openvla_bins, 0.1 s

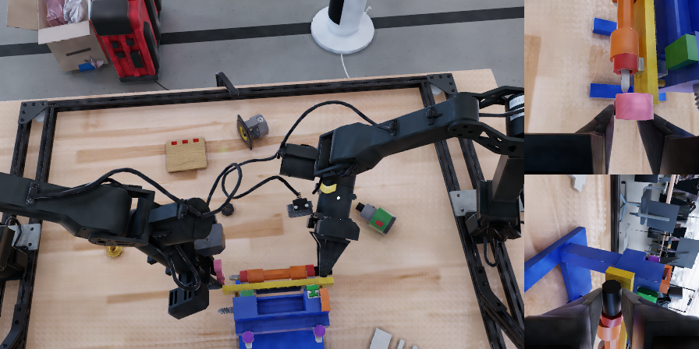R 105 161 791, -18 98 -6, 2 -5 -100, 16. L -78 175 784, 53 55 65, 8 73 -68, 20. Camera 904, -1 -44 -90

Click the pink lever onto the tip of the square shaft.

128 128 128 128 128 128 0 129 128 128 128 128 128 0
